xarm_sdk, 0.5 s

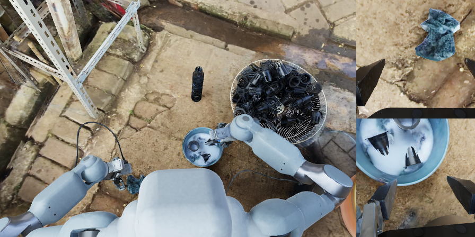R 433 -185 172, 21 19 -96, 96 16 23, 70. L 275 252 158, 11 -24 -96, -97 -22 -6, 101. Camera -4 2 1545, 36 0 -93, -4 -100 -2
right.set_servo_cartesian([432.7, -185.3, 171.6, 166.3, -8.4, 101.3])
right.set_gripper_position(584)
left.set_servo_cartesian([275.1, 251.5, 157.8, -176.5, -15.2, -78.5])
left.set_gripper_position(850)

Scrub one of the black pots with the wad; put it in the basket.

right.set_servo_cartesian([438.7, -154.2, 121.9, 172.3, 0.3, 115.5])
right.set_gripper_position(517)
left.set_servo_cartesian([251.2, 233.2, 118.5, -180.1, -10.1, -87.8])
